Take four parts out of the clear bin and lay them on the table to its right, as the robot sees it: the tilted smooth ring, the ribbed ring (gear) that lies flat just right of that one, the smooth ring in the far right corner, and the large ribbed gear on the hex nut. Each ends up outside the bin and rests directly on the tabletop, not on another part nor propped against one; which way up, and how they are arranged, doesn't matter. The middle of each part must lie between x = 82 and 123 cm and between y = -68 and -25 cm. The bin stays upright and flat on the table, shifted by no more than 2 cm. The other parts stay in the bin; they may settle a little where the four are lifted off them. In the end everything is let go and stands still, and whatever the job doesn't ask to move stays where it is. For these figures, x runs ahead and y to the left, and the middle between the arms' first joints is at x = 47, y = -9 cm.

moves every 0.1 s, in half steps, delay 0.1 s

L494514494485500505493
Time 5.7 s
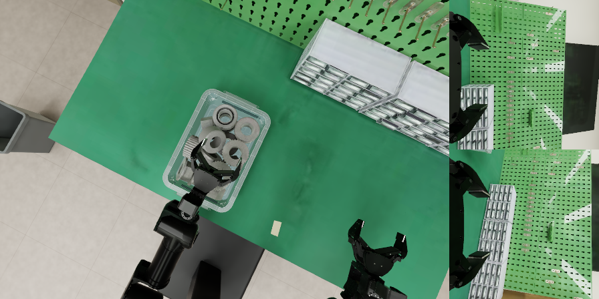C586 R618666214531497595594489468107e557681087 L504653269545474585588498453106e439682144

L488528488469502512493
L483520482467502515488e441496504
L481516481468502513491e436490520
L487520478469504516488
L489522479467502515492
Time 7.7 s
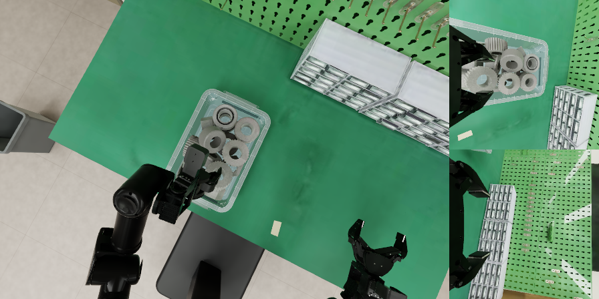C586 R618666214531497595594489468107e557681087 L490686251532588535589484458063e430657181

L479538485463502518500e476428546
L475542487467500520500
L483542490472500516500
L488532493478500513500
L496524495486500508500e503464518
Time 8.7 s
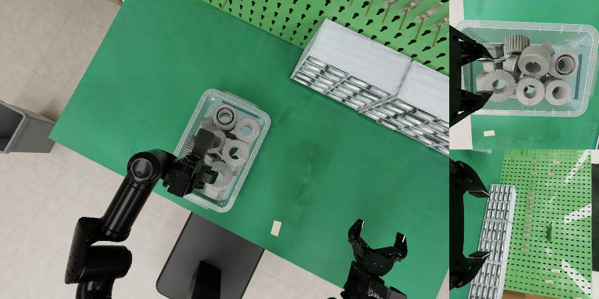C586 R618666214531497595594489468107e557681087 L486699246518598505591485462063e429641192

L501516498e496476510
L490510505
L495504501
hold
hold
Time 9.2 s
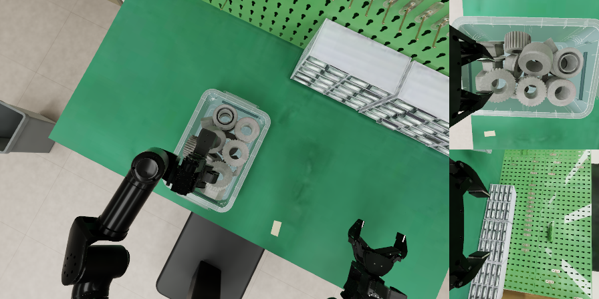C586 R618666214531497595594489468107e557681087 L486701246518598503591484462063e430639193

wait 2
L499520502501500503500
L499538502503500507500
L504546498501500505500
L505542499501500505500
L505528499e501494503
L505526499e497490505
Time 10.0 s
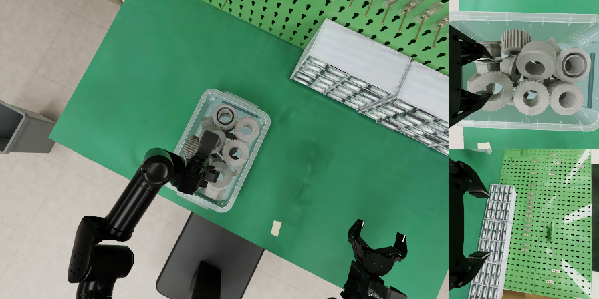C586 R618666214531497595594489468107e557681087 L486709246514599505592489462063e431640192

L496524502
L502518501
L504512500
L503512499
L502514501
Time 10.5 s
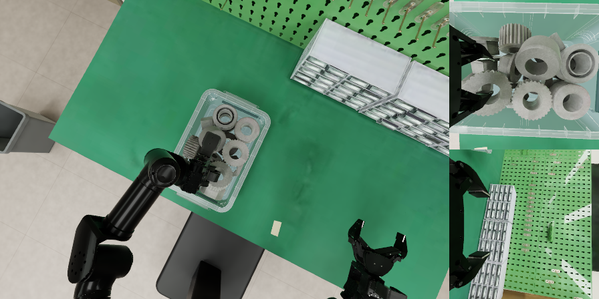C586 R618666214531497595594489468107e557681087 L487714247513599505592490461063e432639193

L502516501
L503518499
L503512499e498490503
L503506499500500500460e495488504
L495500501501500503460
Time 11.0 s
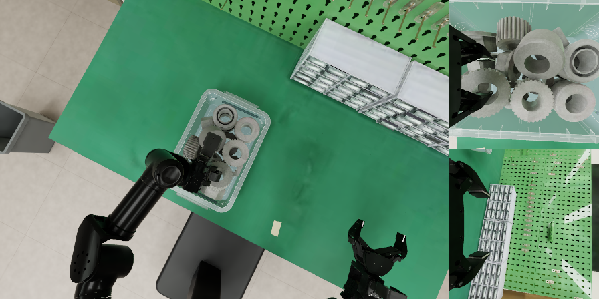C586 R618666214531497595594489468107e557681087 L487718247513599505592490462053e432639193

L502498501500500500460
L499500502502502501464
L499500502502502501464
L499500502502500501464
hold
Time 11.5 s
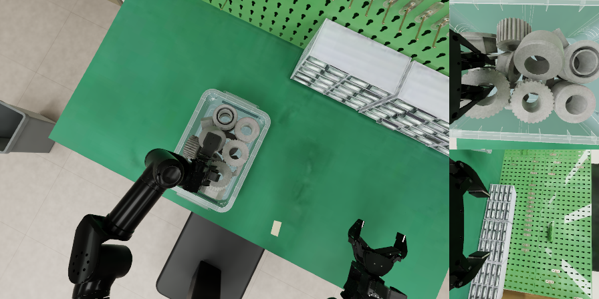C586 R618666214531497595594489468107e557681087 L487717247513599505592489462037e432638193

hold
hold
L497466501
L496434500503502499490
L507402497505504496490
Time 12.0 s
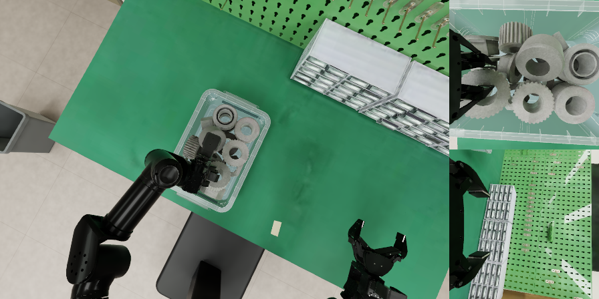C586 R618666214531497595594489468107e557681087 L486712246512599505592491462037e430638193

L515386495508504495490
L534410486510506492490
L549438478512506491490
L557470469511508493490
L558486467510508495490e492500498
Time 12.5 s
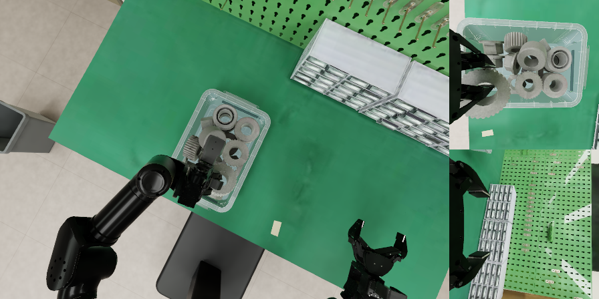C586 R618666214531497595594489468107e557681087 L494693243517598513590490458037e424635193

L557496469510508495490e497502498
L558496467510508495490
L559496466509508494490
L560498464509508494490
L560498467509508494490
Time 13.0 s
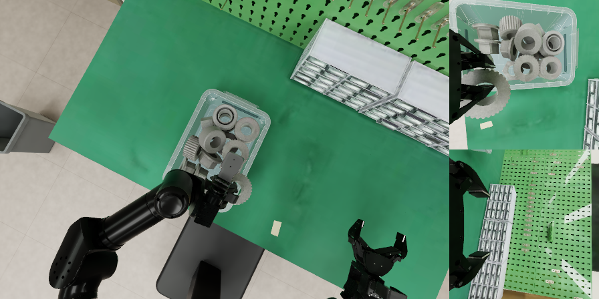C586 R618666214531497595594489468107e557681087 L506693236521596521588490453037e424638192

L560500467509508494490
L560504467509506494490
L559508466509506494490e515512498
L554518465509508494490e516514496
L551526466509508494490
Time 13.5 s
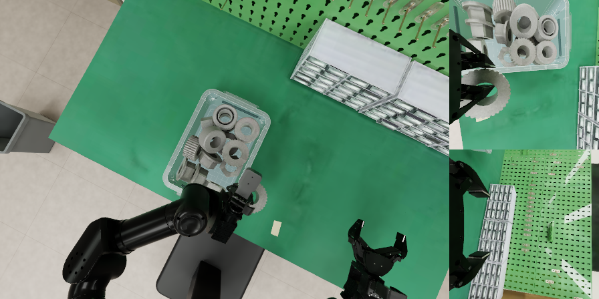C586 R618666214531497595594489468107e557681087 L520695230526592528586491449037e428642191

L548534468506506494490
L545540469505506496490
L540546473504506498490
L536550473502504497490
L527554479502502497490
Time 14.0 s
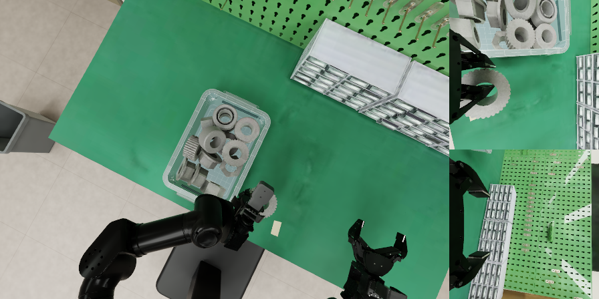C586 R618666214531497595594489468107e557681087 L530705224531589533583491445037e433648188

L519560484501502498490
L518562485501502498490
L520560486
L518560485500502500490
L520560486503502499490
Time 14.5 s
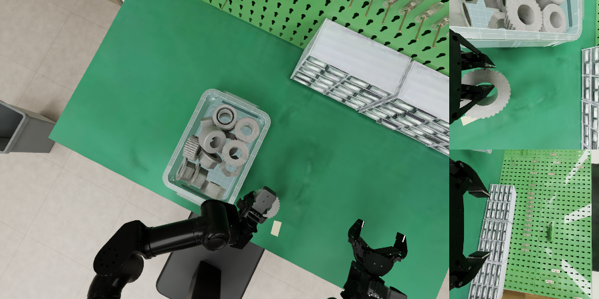C586 R618666214531497595594489468107e557681087 L535719221533588534582491444037e436654185

L515558488
L510552487
L506540494
L504522498
L503520499
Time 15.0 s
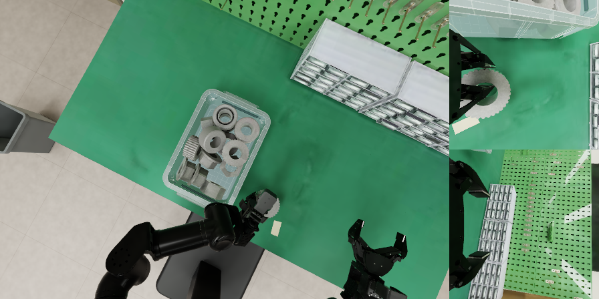C586 R618666214531497595594489468107e557681087 L537729219533588535582492443037e440657182

L503520499
L501522498
L501520498500502500490
L503518499
L503518499
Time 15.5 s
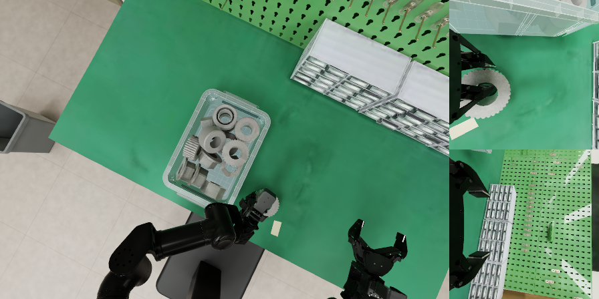C586 R618666214531497595594489468107e557681087 L537733219533587535582492443037e441658182

L503518499
L501512498
L501506498498500499519
L503500499498500499519
L500500500500500500517
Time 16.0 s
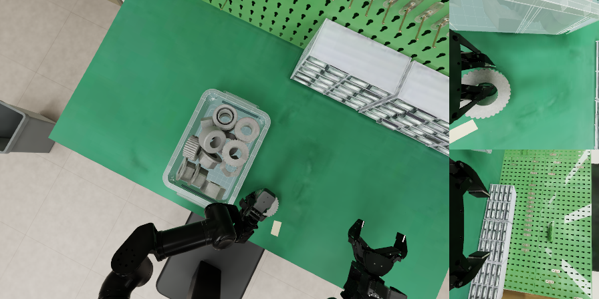C586 R618666214531497595594489468107e557681087 L537735219534587535581491443049e441659181

L500500500500500500506
hold
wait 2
R482514498491500504493 L492474490
R467528496483500508493 L483448482
R469518497489498507494e519498476 L491452485
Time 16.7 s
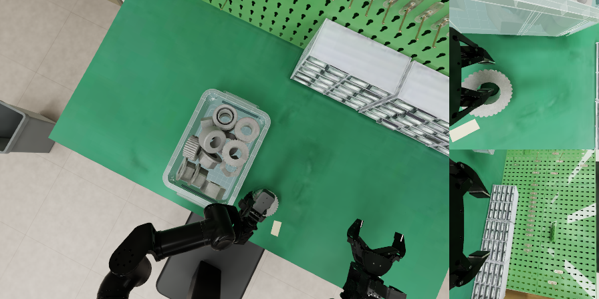C586 R616669214532504595595490469102e557681086 L535731218533588535582492443054e439658182

R473516498490498505491e533496473 L499448490
R474522496485498505493 L500436493
R466522498485498505495 L501420498
R478512498491498504500e526494485 L503444502
R478514498491498504493e534492483 L496448510504500500500
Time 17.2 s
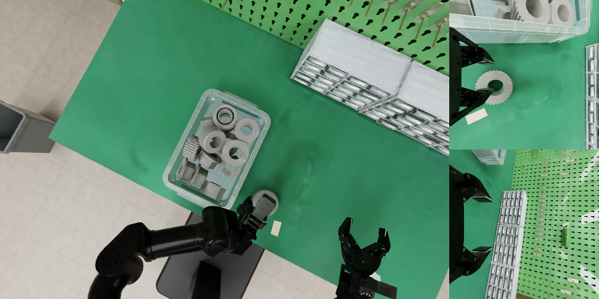C586 R609673213530515594595493470093e560681082 L534717217533587535582492443054e434654184

R476522497486498503493 L487438513504500505500
R466524498484498507495 L488422523504502505500
R477512500492500505500 L497448517
R472512499490500505494e523492497 L486460527509500505500e498488508
R460528497482498510494e527492502 L470464533509500512500e496484510
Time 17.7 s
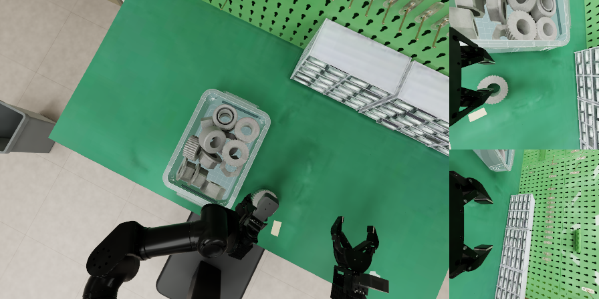C586 R604679212530527591595495471086e563680082 L530706221528588538582499443054e433650187

R453532497478496510490 L464464544509500512500
R453530497478498510493 L465474549512500512500
R449528499479498511492 L460488550511498513500
R449528499481498512495e503496525 L459494548509498515500
R452530499479498511493e505494526 L456496548509498515500
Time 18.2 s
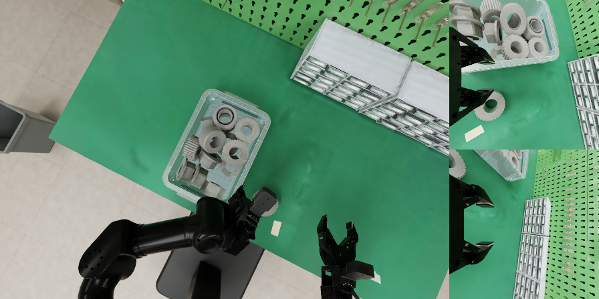C586 R592689211524548584596499473073e564679086 L521700231518587545581513443054e432645190

R455532496478498510495 L458496549509498515500
R454532498479498511493 L458494549509498515500
R449532499481498512495 L458494549509498515500
R452534499479498511495e491494537 L456494548511498516500
R451534500478498513500e493492538 L456496548511498516500
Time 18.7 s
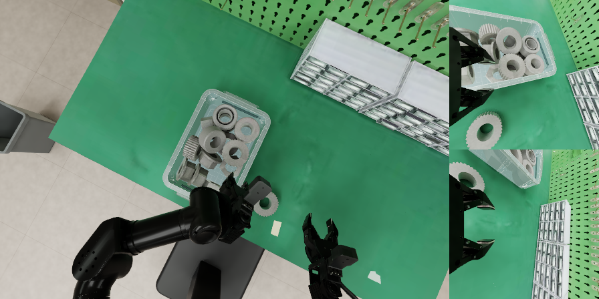C586 R580698209518566573597502474065e560679094 L511699242507584553579528446054e432641192

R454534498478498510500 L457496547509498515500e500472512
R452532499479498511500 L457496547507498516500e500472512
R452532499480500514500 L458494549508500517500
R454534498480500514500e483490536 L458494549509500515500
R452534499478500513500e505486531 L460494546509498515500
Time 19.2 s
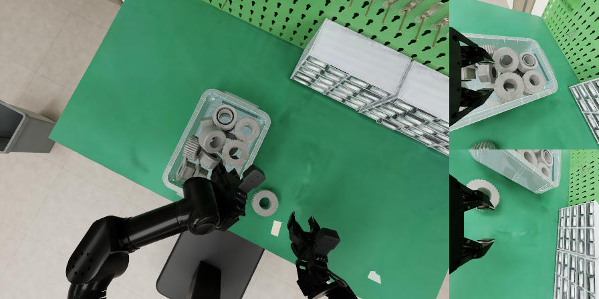C586 R568707208510580559596507474063e556677104 L501698254495580560574543449054e432636194

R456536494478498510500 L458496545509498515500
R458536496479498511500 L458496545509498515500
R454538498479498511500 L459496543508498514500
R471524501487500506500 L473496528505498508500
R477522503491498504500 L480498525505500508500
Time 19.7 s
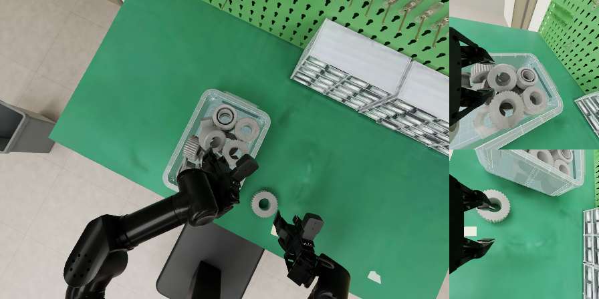C586 R559716206503590544596510473063e557674110 L492697264486574566570555454054e432633195

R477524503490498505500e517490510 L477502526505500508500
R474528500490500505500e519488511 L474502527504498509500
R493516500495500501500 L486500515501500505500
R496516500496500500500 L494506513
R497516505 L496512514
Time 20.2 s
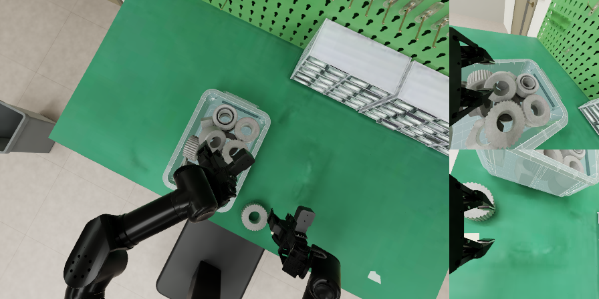C586 R555721207500592539596511473063e560672112 L488697268483571568567559455054e433632196

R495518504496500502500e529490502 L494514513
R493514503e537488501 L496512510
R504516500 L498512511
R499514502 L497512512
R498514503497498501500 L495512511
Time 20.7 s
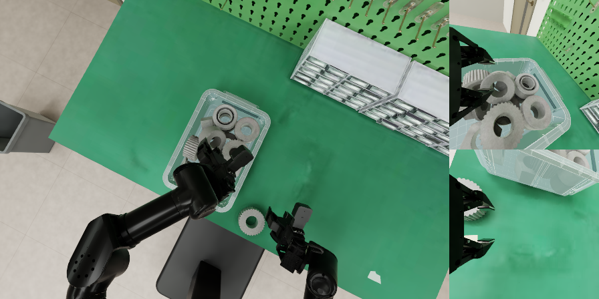C586 R553724208499593537595512473063e565670112 L487700271483571568566559455054e434632196

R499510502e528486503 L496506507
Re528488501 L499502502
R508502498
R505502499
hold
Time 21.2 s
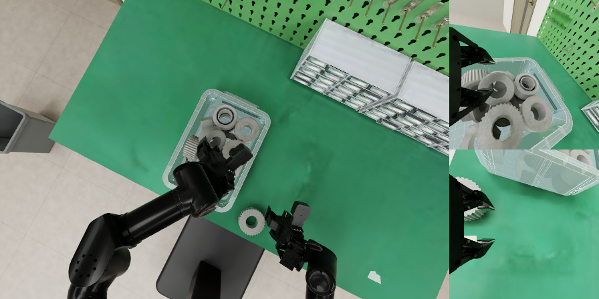C586 R553725208498593536596512473063e567669113 L487701272483571568566560455054e435633196

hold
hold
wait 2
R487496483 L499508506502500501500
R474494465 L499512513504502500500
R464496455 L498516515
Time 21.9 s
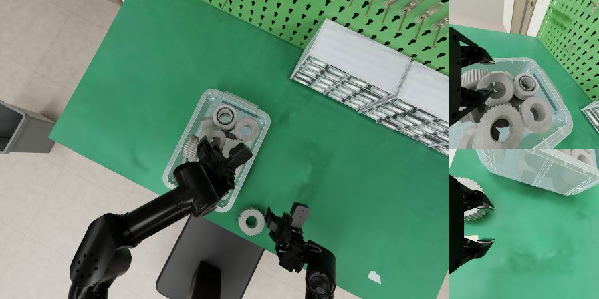C586 R551725205499593536596511473063e567670110 L487701274483570569566560456054e435633196

R464496452e510516457 L497516512
R463498454e517512457 L495516511
R469502451 L497514512502500501500
R465506450 L497512512
R464508452500500500500 L498512511
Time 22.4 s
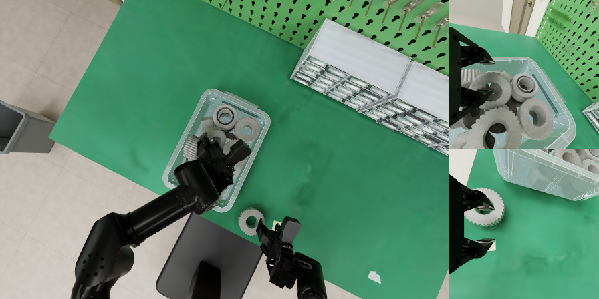C586 R543724194499593537596512473063e568674101 L486705277483569570566561456054e437633195

R472526469e512504472 L495512511
R481538486e521496489 L495510511
R496528495 L496506507
R501520503 L499504506
R499520509 L499506506
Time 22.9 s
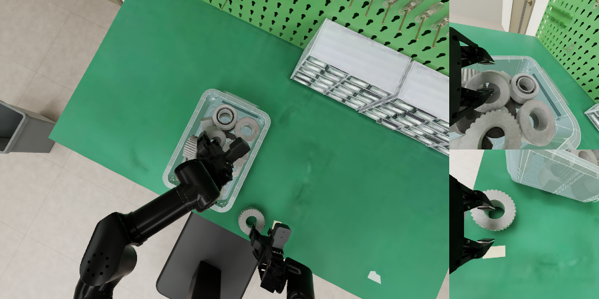C586 R539730190499593536596512473063e569675097 L486707279483569570566561456054e439634195

R499522509 L499506506
R497512505e514492508 L500502504
R497508505e516490508 L498502503
R502510504 L500502504
R501512505 L500504504
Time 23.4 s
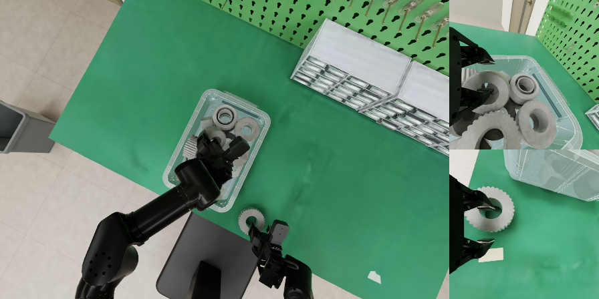C586 R539734192499593536595512473063e570674098 L485708280483569570566561456054e440634195

R501514505 L500504504
R499514506 L499504506
R498506503500500500460 L498502503500500500460
R496500502500500500460e512492507 L499498502500500500460
R498498503500500500460e513492506 L500498500500500500460
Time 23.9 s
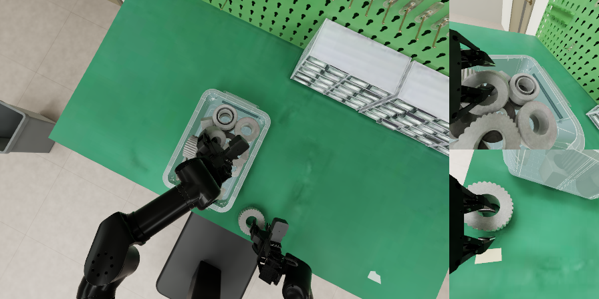C586 R538736193498593537595512472039e571674099 L485709280483570570566561456034e440634195

R503502499498500499461 L499498502502500501467
R503502499500500500461 L499498502502500501467
R503500499501500498461 L499500502500500500467
L499500502
L499498502
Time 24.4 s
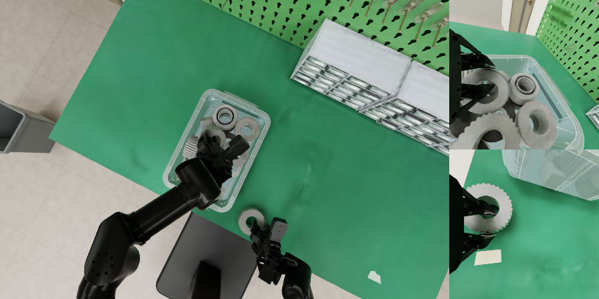C586 R538736193498593536595512473039e572673099 L485709280483570570566561456034e439633196

L498498499
L498498499
L500500500
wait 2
R501478498 L493468503
R501454498498504499490 L486438503498502496490
R504448505 L490416505497500493490
R510454511502504504490 L499412502495500492490
R516460512 L505416499495502492490
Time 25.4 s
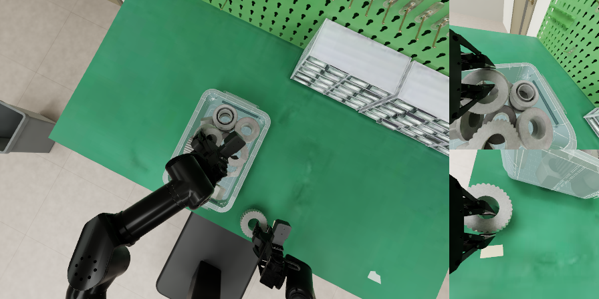C586 R541729192501594535595510470039e573672100 L482697280484573566567557453035e435629197

R527466514502506501490 L519434488495502490490
R537468516500508500490e529480511 L535450474491502488490
R539478517500508500490e531478510 L549474462489502487490
R543488517 L551486463491502488490
R538496514500504500490 L552496461491502488490
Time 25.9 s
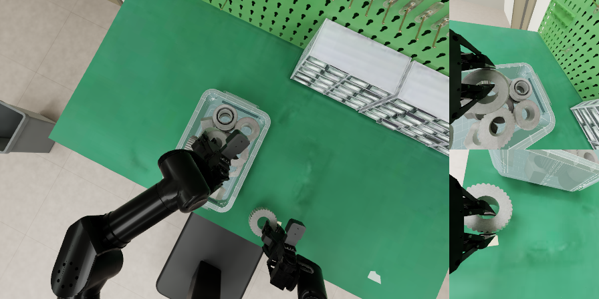C586 R550723195504594535593510464039e578669101 L489688274491579560573547449035e434624198

R539496512502506501490 L550500460490502489490
R540496515502506501490 L552500461490502489490
R542496516500506500490 L553502460490502489490
R542494516500506500490 L549502462490500489490
R540494515502506501490 L547502461491500488490
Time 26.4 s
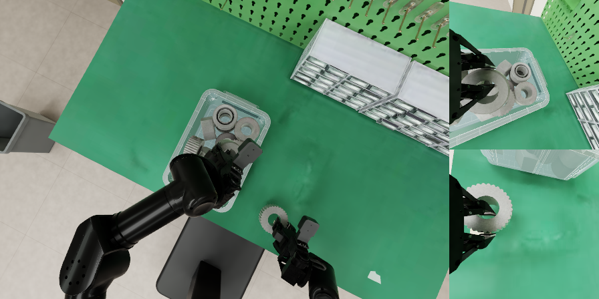C586 R560723198507594535591509460039e581667102 L501689264498585552576535445034e437626198

R540496515502506501490 L547500461491502488490
R542496516500506500490 L548502459490502489490
R542496516500506500490 L551500459490502489490
R541494518502506501490 L551500459490502489490
R540496515502506501490 L547502461490500489490
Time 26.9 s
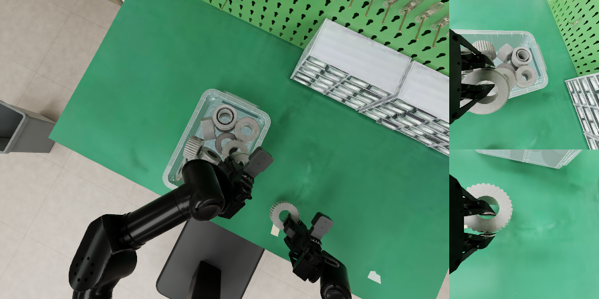C586 R571723201509594534589508455039e584664104 L511690254506589544579523443034e440629197

R542496516500506500490 L550504460488502488490
R542496516499506502490 L548508459490502489490
R541496518502506501490 L547512461490500489490e517528492
R541496518502506501490 L545520462490500489490e516532489
R540498515 L545526462490502489490
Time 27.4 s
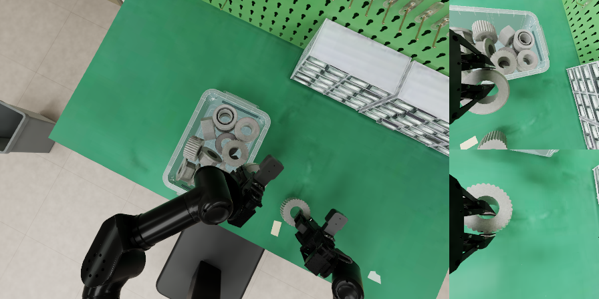C586 R582724204511594533586508450039e586661107 L523692244515592536580510441034e444633196

R542498516500504500490 L537532466492500490490
R542498516500506500490 L536536468492500490490
R537500516 L532542470493500493490
R536502517502504501490 L529544471493500493490
R537502516 L525548475494500494490
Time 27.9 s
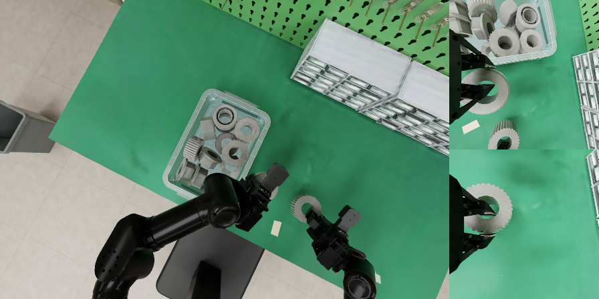C586 R593725207513594533584507446039e588657110 L532701237522593530580500440034e447639193

R537502516500504500490 L518554478493500496490
R536502517 L519554476493500496490
R533504518502502501490 L518554478
R533504518502502501490 L520554479495500497490
R534504516499504502490 L520554479493500496490
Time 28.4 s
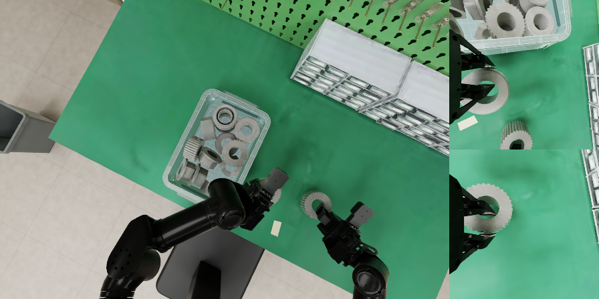C586 R603727210514593533582507444039e589652115 L537714232526593526580495440034e450644190

R533504518 L516554482495500497490
R532508520 L517556480496500495490
R526514516500502500490 L516552482
R516516512 L508546486
R507514511 L506538490496500500490
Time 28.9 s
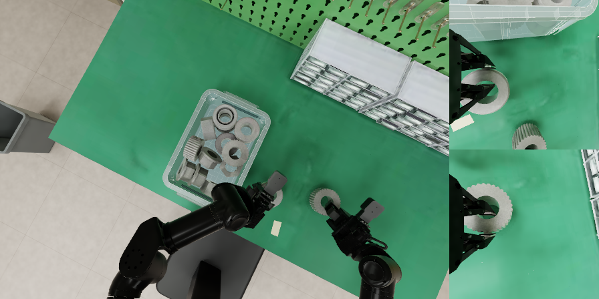C586 R612730212516594531581506441039e587647122 L541727228528593523580491440034e454648187

R502506508 L503522495
R498506508 L500516500
R493510507 L502516501
R492512505 L501518498
R494510506 L501518498
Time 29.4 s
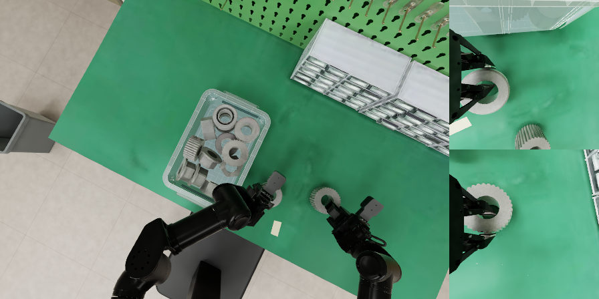C586 R613733213516594531581506441039e586645125 L541731228529593522580489441034e456649186

R493510507 L501518498
R493508507 L501516498
R491508506 L501516498
R492504505502500501519 L500510500501500498519
R492502505502500501519 L500504500500500500519
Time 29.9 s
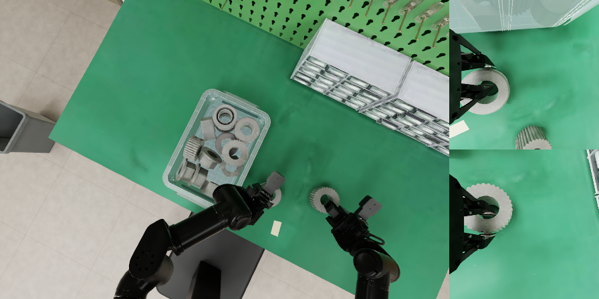C586 R614735213516594531581506441040e584645126 L542735228529593522580489441035e457650185

R492502505502500501517 L499500497500500500517
R492500505501500503506 L501498498500500500506
R492500505
R492498505
R491498504
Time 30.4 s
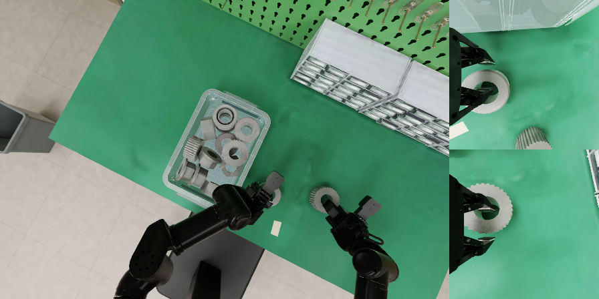C586 R614736213516594532580507441057e584645127 L541735228528593522580490441051e457650185

R491500504
R491500504
R493500503
R493500503
R492498502
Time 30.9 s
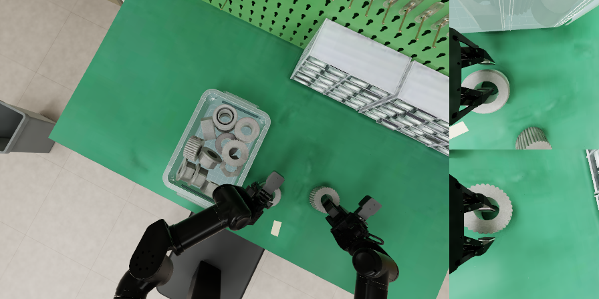C586 R614736213516594532580507441057e584645127 L541735228529593522580489441051e457650185

R491498504
R491500504
R493500503
R493500503
R492500505
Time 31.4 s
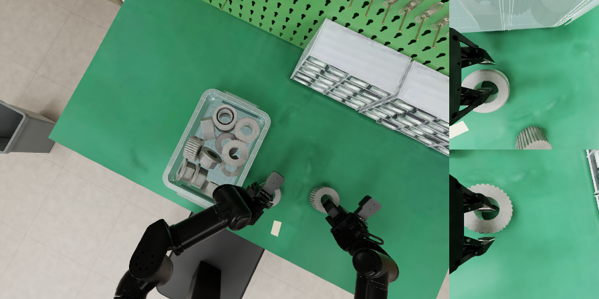C586 R614736213516594531580506441057e584645127 L541735228529593522580489441051e457650185

R491500504
R491498504
R492498505
R493500503
R492500502
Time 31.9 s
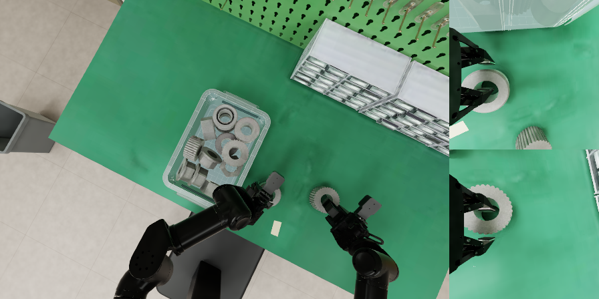C586 R614736213516594531580506441057e584645127 L541735228529593522580489441051e457650185

R492500502
R493500503
R495500501
R493500503
R493498503
R493498503
R490474494 L493470493
R486448484 L484438488
